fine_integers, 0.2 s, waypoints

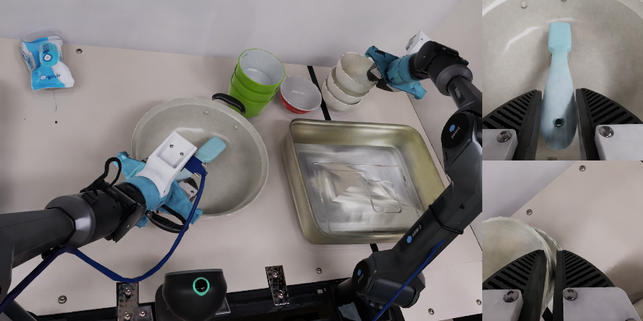R 487 -480 125, 55 -22 -81, -59 -78 -19, 9. L 243 41 86, 55 -55 -64, -70 -71 0, 30. Camera -107 193 734, 48 -35 -80, -18 -94 30
48705,-47983,12480,27875,-10280,9710,852,24320,4057,8560,23842,-9803,11233,3045

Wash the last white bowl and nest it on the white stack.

49022,-48107,11609,27854,-10216,9941,0,24309,4072,8541,23859,-9796,11224,0
